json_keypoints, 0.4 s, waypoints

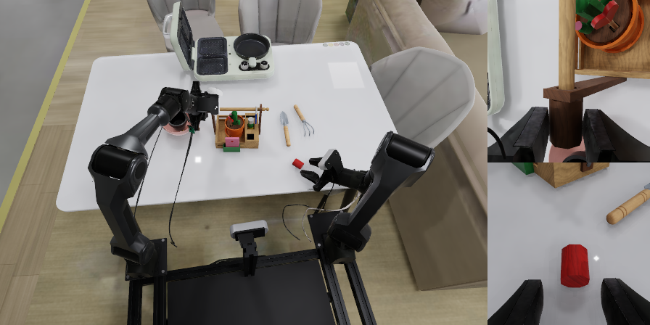R 261 -251 35, 58 65 -49, 75 -66 0, 41. L 452 99 153, 52 -25 -81, -82 9 -56, 24. Camera -188 3 885, 50 -3 -87, -7 -100 -1
{"right": {"points": [191.5, -329.4, 94.7, 237.8, -231.1, 35.3, 283.2, -271.3, 35.2]}, "left": {"points": [389.4, 129.5, 250.8, 434.5, 101.3, 141.1, 470.3, 97.3, 165.5]}}

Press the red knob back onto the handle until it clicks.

{"right": {"points": [213.6, -305.7, 76.0, 262.2, -209.0, 16.3, 306.1, -248.9, 16.8]}, "left": {"points": [389.5, 129.5, 250.9, 439.2, 100.7, 144.3, 465.9, 97.8, 162.5]}}
